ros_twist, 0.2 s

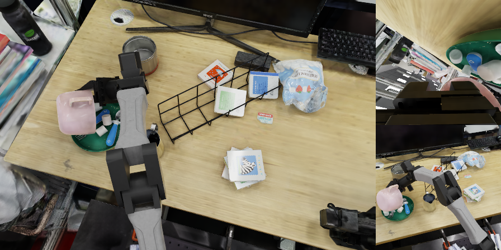R 441 399 124, -11 91 -40, -81 -31 -50, 10. Camera 151 -7 753, 40 11 -91, 26 -97 0

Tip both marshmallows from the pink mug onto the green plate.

twist: {linear: {x: -0.002, y: -0.001, z: -0.001}, angular: {x: -0.01, y: 0.00, z: -0.01}}
gripper: {position: 0.000}
